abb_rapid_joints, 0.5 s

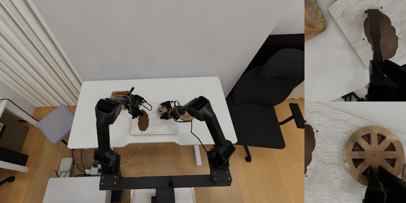R joints 41 133 -61 74 -11 -55, 343 -57 55, 39 13 -91, 32 -95 0, 14. L joints -24 117 -63 5 38 5, 317 176 126, -1 2 -100, -54 -84 -1, 20. Camera -189 45 1166, 51 1 -86, -3 -100 -3
T_ROB_R: MoveAbsJ [40.7,132.6,-60.8,74.0,-10.8,-54.7], vmax, fine, tool0;
T_ROB_R: g_MoveTo 14.0;
T_ROB_L: MoveAbsJ [-23.9,116.6,-62.7,4.7,38.0,4.7], vmax, fine, tool0;
T_ROB_L: g_MoveTo 19.5;

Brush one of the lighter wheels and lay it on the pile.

T_ROB_R: MoveAbsJ [40.9,132.9,-60.8,73.0,-12.1,-53.5], vmax, fine, tool0;
T_ROB_R: g_MoveTo 0.0;
T_ROB_L: g_MoveTo 0.0;
